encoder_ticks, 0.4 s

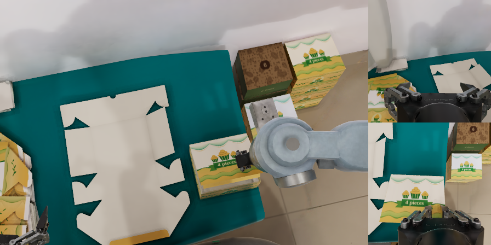R joints -7 39 -53 127 134 -16 83, 313 -129 464, 17 1 -98, 4 -100 -1, 19. L joints 108 -79 -73 -136 -17 33 42, 299 332 577, 79 -22 -57, -26 -97 0, 104. Camera 116 58 1401, 32 -7 -95, -21 -98 0
1970,2495,1446,3491,3571,1871,2994,19,3281,1147,1212,501,1858,2425,2525,104

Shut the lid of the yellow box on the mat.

2001,2497,1374,3476,3550,1901,2950,20,3281,1147,1212,501,1858,2425,2525,104
